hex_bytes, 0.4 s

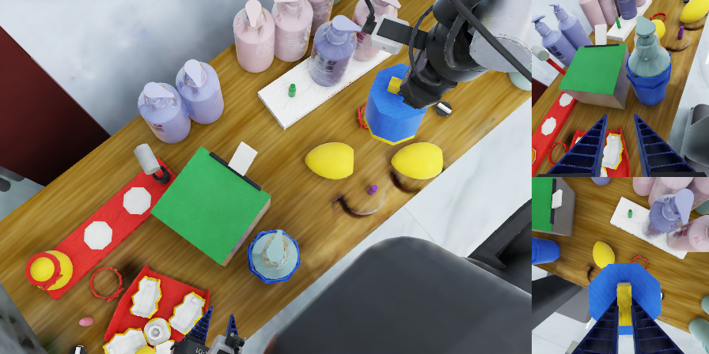R 219 826 317, -26 96 7, 43 5 90, 16. L -74 934 -39, 16 57 80, 90 26 -36, 36. Camera 1135, 0 98 20, 100 0 0

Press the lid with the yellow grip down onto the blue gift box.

91755C7999CA84254EFFF800800800800800800A60
